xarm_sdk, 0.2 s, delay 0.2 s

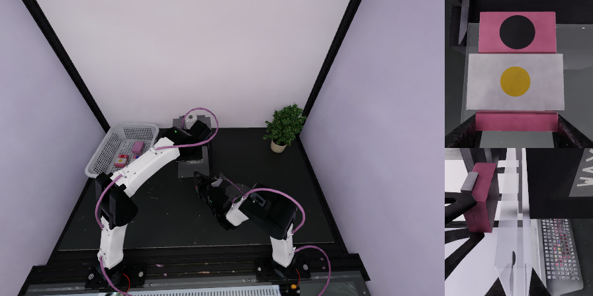R 341 24 149, 87 50 0, 0 0 -100, 8. L 405 52 201, 51 10 -85, 11 -99 -5, 46. Camera -113 -54 847, 65 -4 -76, -4 -100 2
right.set_servo_cartesian([341.0, 24.0, 149.4, -89.9, 0.0, -59.9])
right.set_gripper_position(73)
left.set_servo_cartesian([405.2, 51.7, 200.8, -176.5, -31.2, 4.4])
left.set_gripper_position(425)

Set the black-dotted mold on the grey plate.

right.set_servo_cartesian([340.9, 24.0, 149.4, -89.8, -0.1, -59.9])
right.set_gripper_position(0)
left.set_servo_cartesian([422.8, 42.1, 182.9, -179.2, -31.8, 4.2])
left.set_gripper_position(322)
